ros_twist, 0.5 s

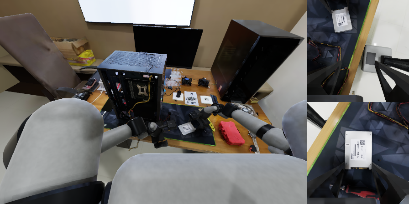R 446 -200 18, -17 44 -88, 93 36 0, 69. L 341 -1 64, 7 -53 -85, -99 -14 0, 89. Base. Camera 62 61 634, 70 0 -72, 0 -100 0

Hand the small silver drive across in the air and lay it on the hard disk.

right_twist: {linear: {x: 0.001, y: 0.004, z: 0.003}, angular: {x: 0.00, y: -0.01, z: 0.01}}
right_gripper: {position: 0.058}
left_twist: {linear: {x: 0.000, y: 0.000, z: 0.000}, angular: {x: 0.00, y: 0.00, z: 0.00}}
left_gripper: {position: 0.089}
cmd_vel: {linear: {x: 0.000, y: 0.000}, angular: {z: 0.000}}
